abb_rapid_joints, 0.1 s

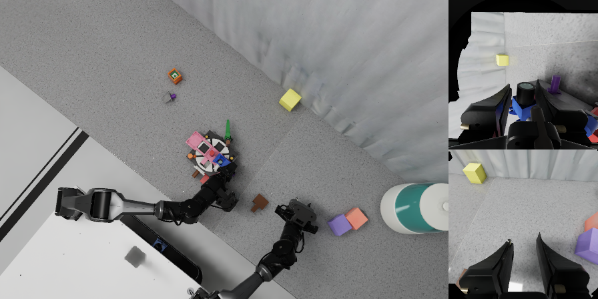R joints -14 100 -72 42 28 -49, 478 -349 86, 76 12 -64, 15 -99 0, 35. L joints -56 124 -106 60 50 5, 425 -92 95, 86 -8 -50, -50 3 -86, 39. Camera 274 -165 1503, 13 9 -99, 61 -79 1
T_ROB_R: MoveAbsJ [-14.3,100.2,-71.5,41.8,27.7,-49.3], vmax, fine, tool0;
T_ROB_R: g_MoveTo 34.9;
T_ROB_L: MoveAbsJ [-56.5,124.3,-105.6,60.2,50.5,4.6], vmax, fine, tool0;
T_ROB_L: g_MoveTo 38.7;

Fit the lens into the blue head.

T_ROB_R: MoveAbsJ [-11.2,96.8,-68.9,43.7,31.4,-53.9], vmax, fine, tool0;
T_ROB_R: g_MoveTo 34.5;
T_ROB_L: MoveAbsJ [-57.4,119.5,-104.9,55.5,54.4,6.6], vmax, fine, tool0;
T_ROB_L: g_MoveTo 42.1;
